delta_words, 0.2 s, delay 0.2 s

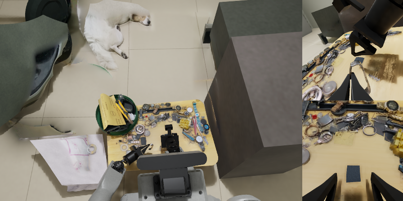R 81 1443 489, -9 73 68, 99 1 13, 51. L -40 1404 413, 78 16 61, 55 29 -78, 2. Camera 1504, -1 89 45, 100 1 0

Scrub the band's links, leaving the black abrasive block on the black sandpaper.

R left 3 down 14 away 1 tipnear 2 ccw 1 tipright 1 open 1 L left 5 near 5 tipaway 3 tipright 3 close 2
